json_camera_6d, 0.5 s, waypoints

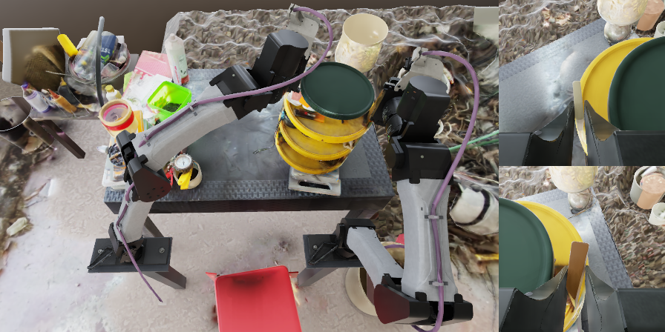R 317 -154 665, 21 -69 70, 97 24 -6, 16. L 109 -239 692, 41 -61 67, 89 43 -16, 9. Camera 847, 1 -48 -87
{"right": {"position": [0.317, -0.154, 0.665], "rotation": [0.127, -0.688, -0.714, 0.969, 0.240, -0.058], "gripper": 0.016}, "left": {"position": [0.109, -0.239, 0.692], "rotation": [0.193, -0.664, -0.723, 0.890, 0.428, -0.155], "gripper": 0.009}}

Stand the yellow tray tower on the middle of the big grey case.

{"right": {"position": [0.318, -0.155, 0.671], "rotation": [0.113, -0.703, -0.702, 0.973, 0.220, -0.064], "gripper": 0.000}, "left": {"position": [0.111, -0.236, 0.702], "rotation": [0.192, -0.678, -0.710, 0.895, 0.417, -0.156], "gripper": 0.000}}
